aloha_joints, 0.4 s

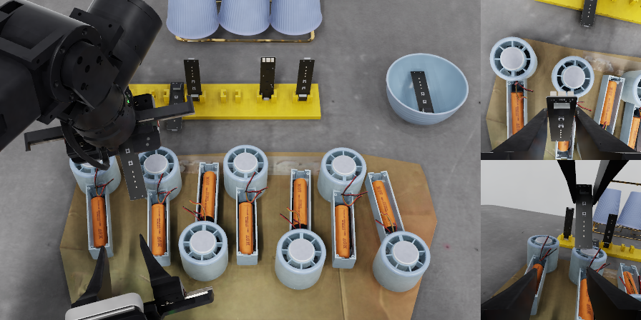R joints 75 132 63 71 61 -8, 276 133 97, 97 25 -1, 25 -96 10, 40. L joints -26 105 97 -63 -8 -37, 383 134 154, 34 -1 -94, 18 -98 7, 20. Camera 2 -1 700, 55 1 -83, 1 -100 0
[-0.462, 1.826, 1.691, -1.096, -0.145, -0.645, 0.22, 1.314, 2.296, 1.092, 1.245, 1.060, -0.139, 0.45]

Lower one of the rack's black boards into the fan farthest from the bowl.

[-0.427, 1.793, 1.641, -1.187, -0.070, -0.656, 0.09, 1.314, 2.296, 1.092, 1.245, 1.060, -0.139, 0.44]
